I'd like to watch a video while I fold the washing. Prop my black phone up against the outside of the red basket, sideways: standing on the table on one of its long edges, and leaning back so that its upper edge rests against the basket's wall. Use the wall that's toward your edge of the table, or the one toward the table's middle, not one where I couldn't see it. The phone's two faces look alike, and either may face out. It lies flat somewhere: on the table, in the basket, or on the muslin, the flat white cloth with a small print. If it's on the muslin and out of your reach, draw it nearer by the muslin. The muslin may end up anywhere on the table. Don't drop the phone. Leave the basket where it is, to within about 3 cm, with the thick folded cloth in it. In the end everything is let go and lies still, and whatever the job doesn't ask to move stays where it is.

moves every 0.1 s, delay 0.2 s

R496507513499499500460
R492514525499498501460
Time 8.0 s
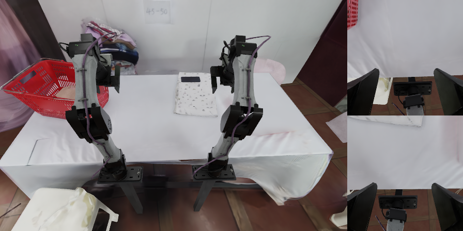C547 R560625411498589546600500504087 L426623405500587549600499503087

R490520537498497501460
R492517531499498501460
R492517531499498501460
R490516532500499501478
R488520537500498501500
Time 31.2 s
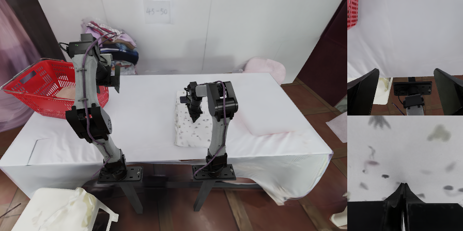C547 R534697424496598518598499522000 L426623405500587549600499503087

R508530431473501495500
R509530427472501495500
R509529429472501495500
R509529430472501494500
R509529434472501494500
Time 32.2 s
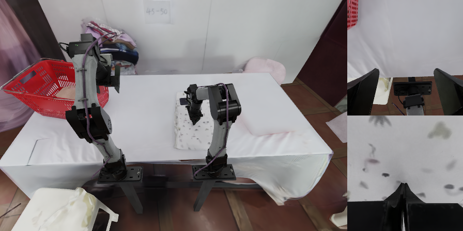C547 R534697418496598520598499522000 L426623405500587549600499503087

R510528427472501495500
R511528428471501495500
R510528432471501494500
R510527429471501494500
R511527429471501494500
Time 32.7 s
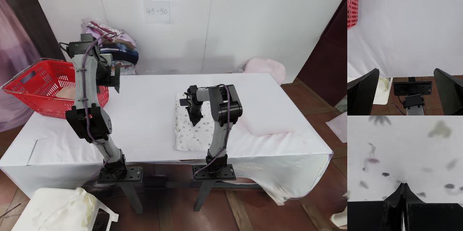C547 R534697416496598520598499522000 L426623405500587549600499503087

R511527430471501494500
R511527433471501494500
R511526429472501494500
R511526429472501494500
R511526430472501494500
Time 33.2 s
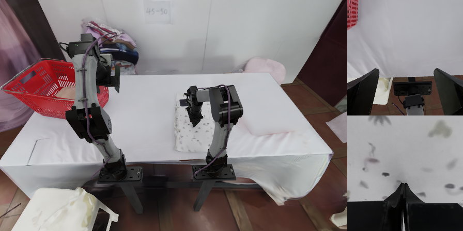C547 R534697415496598520598500522000 L426623405500587549600499503087

R511527430471501494500
R512526432472501494500
R512526432472501494500
R512526433472500494500
R512526432472501494500
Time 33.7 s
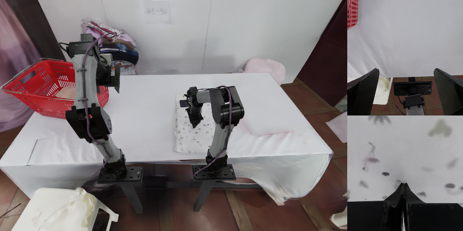C547 R533697412496598519598500522000 L426623405500587549600499503087

R512525433472500494500
R512525433472500494500
R512525432472501494500
R512525432472501494500
R512525433472501494500
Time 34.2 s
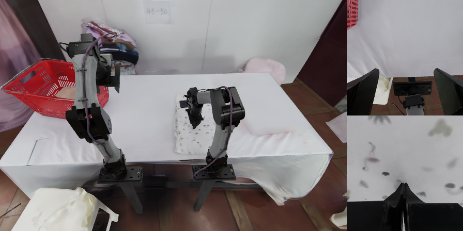C547 R533697411496598519598500522000 L426623405500587549600499503087

R512525432472500494500
R512525433472500494500
R512524430472501494500
R512524432472501494500
R512524433472501494500
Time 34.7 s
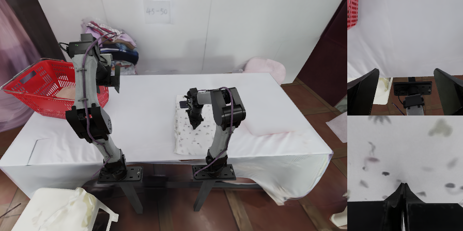C547 R533697410496598519598500522000 L426623405500587549600499503087

R512524432472501494500
R512524432472501494500
R512524432472501494500
R512523434472501494500
R512523435472501494500
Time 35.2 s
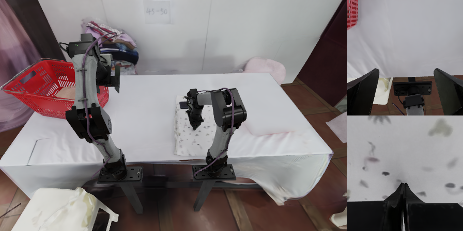C547 R533697408496598519598500522000 L426623405500587549600499503087

R512523436472501494500
R500500500500500500500
hold
R501503496
R501504496
R501504496
R501504496
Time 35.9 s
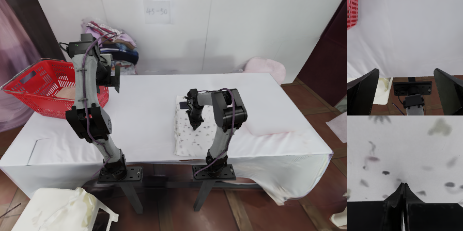C547 R533697408496598520598500522000 L426623405500587549600499503087

R501504496
R501504496
R501504496
R501504496
R501504496
R501504496
R501504496
R501504496
R501504496
R501504496
R500504496
R501503496
R501503497
R501491497498500500540
R500480497498501500540
R500471498498505500540
R500464502498509501540
R498458513501515502540
R495456522503520503526
R496462525503525504508
